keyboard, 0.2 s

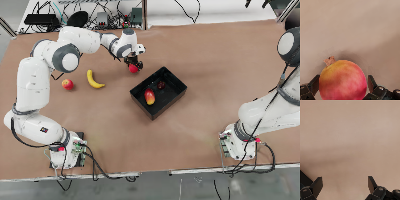R 560 604 852, -2 100 -5, 100 1 -2, 84. L -136 1051 784, 0 100 -1, 90 0 -44, 84. Camera 1076, -1 90 44, 100 1 0

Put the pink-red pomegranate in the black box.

R> x1 L> x40
